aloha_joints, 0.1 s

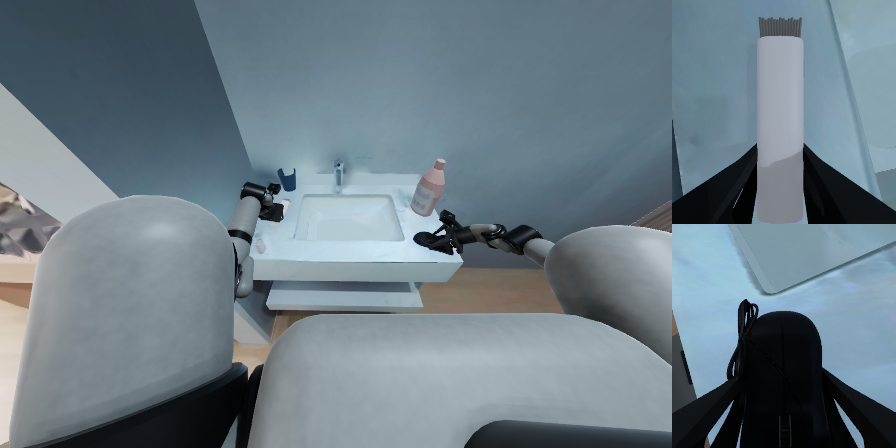R joints -3 64 -12 -96 22 5 -56, 505 -301 21, 32 63 -71, 89 -46 0, 58. L joints -20 19 0 -81 0 62 -28, 637 302 23, 50 -11 -86, -21 -98 0, 34. Torso joints 662. Base. Camera 64 62 569, 70 0 -72, 0 -100 0
[-0.346, 0.336, -0.005, -1.417, 0.000, 1.076, -0.493, 0.37, -0.056, 1.120, -0.203, -1.678, 0.377, 0.090, -0.970, 0.65, 0.662, 0.000, 0.000, 0.000]

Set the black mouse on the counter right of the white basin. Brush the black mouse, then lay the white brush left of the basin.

[-0.346, 0.329, -0.005, -1.395, -0.005, 1.061, -0.493, 0.00, -0.055, 1.102, -0.208, -1.660, 0.365, 0.080, -0.979, 0.20, 0.662, 0.000, 0.000, 0.000]
